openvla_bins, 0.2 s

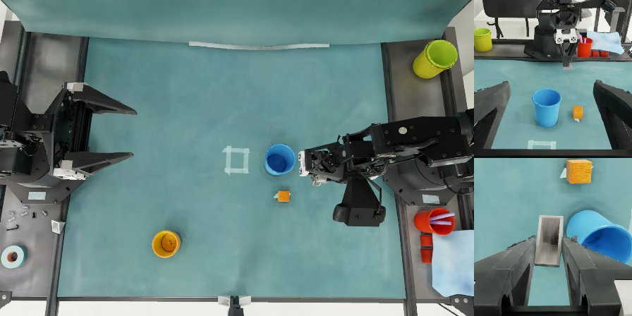R 179 33 653, -19 28 94, -98 -6 -18, 19. L -181 -41 497, 100 3 5, -2 97 -23, 66. Camera 788, 1 -21 -98

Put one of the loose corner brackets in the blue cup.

102 108 135 137 119 131 0 128 128 128 128 128 128 252
